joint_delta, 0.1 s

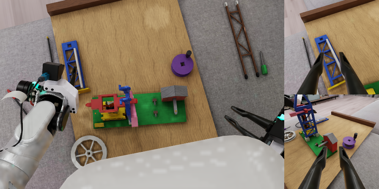R joints 16 -71 28 -21 43 4 -25, 208 -185 154, 72 65 -25, 67 -74 0, 18. L joints -54 39 -75 25 -69 12 6, 392 148 93, 78 -28 -56, -35 -94 -2, 23. Camera 163 17 781, 19 -4 -98, -20 -98 0

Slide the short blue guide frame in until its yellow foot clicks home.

R500500500500500500500499 L512495510502473510515499
